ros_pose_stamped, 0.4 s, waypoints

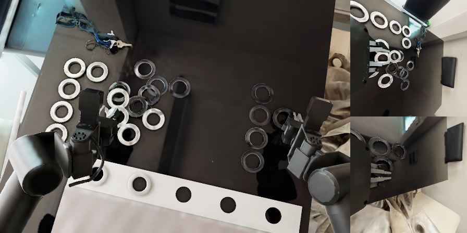R 495 -285 34, 66 -5 -75, -7 -100 1, 10. L 380 232 97, 66 2 -75, 3 -100 -1, 29. Camera 185 3 968, 25 6 -97, 22 -98 0
right_pose: {position: {x: 0.4954, y: -0.2845, z: 0.0336}, orientation: {x: 0.934, y: -0.032, z: 0.355, w: 0.016}}
right_gripper: {position: 0.0102}
left_pose: {position: {x: 0.3795, y: 0.2320, z: 0.0965}, orientation: {x: -0.935, y: -0.012, z: -0.355, w: 0.008}}
left_gripper: {position: 0.0292}

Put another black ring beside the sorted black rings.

right_pose: {position: {x: 0.4955, y: -0.2845, z: 0.0335}, orientation: {x: 0.934, y: -0.032, z: 0.355, w: 0.016}}
right_gripper: {position: 0.0000}
left_pose: {position: {x: 0.3714, y: 0.1025, z: 0.0461}, orientation: {x: -0.927, y: 0.120, z: -0.353, w: -0.046}}
left_gripper: {position: 0.0297}
